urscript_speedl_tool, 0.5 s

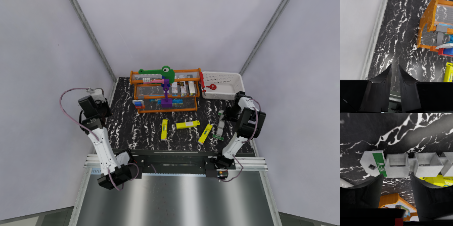R 410 919 484, -1 100 0, -37 0 -93, 58. L -374 678 409, -16 57 81, 98 0 20, 14. Camera 975, -1 87 49, 100 1 0

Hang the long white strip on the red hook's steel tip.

speedl(in_tool([0.000, 0.003, 0.024, 0.00, 0.00, 0.00]), a=5) # right
rq_move(83) # right
speedl(in_tool([0.000, 0.000, 0.000, 0.00, 0.00, 0.00]), a=5) # left
rq_move(213) # left
